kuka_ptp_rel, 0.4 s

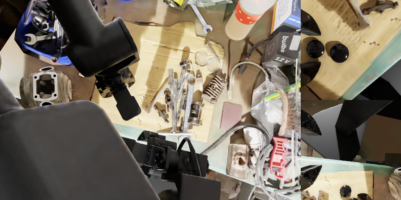R joints -37 -38 90 -146 39 60 82, 122 2 106, -23 28 -93, 76 65 0, 59. L joints 105 127 61 -143 43 76 -2, 188 199 18, 1 0 -100, -98 18 -1, 53. Camera 144 -14 901, 11 14 -98, 79 -62 0

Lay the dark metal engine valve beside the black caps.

R: GRIP(59.4)
L: PTP_REL {A1 -6.48, A2 0.88, A3 5.93, A4 -1.82, A5 5.28, A6 3.03, A7 -6.35}
L: GRIP(46.1)
